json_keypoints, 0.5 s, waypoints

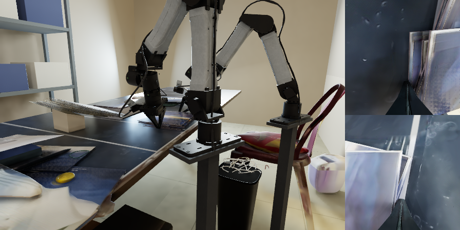R 379 21 14, 37 53 -76, 61 -76 -23, 0. L 256 229 14, 9 -23 -97, 50 -83 24, 0. Camera -390 647 230, 78 -59 -23, -60 -80 0
{"right": {"points": [334.3, -42.6, 105.3, 373.0, 28.8, 16.4, 385.2, 13.7, 11.8]}, "left": {"points": [244.4, 255.8, 129.9, 260.6, 220.3, 16.0, 250.6, 236.9, 11.2]}}

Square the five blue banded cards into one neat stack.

{"right": {"points": [322.1, -29.5, 106.1, 358.2, 42.4, 16.5, 370.4, 27.4, 11.7]}, "left": {"points": [259.9, 239.4, 128.5, 280.3, 200.3, 16.5, 270.9, 216.9, 10.7]}}
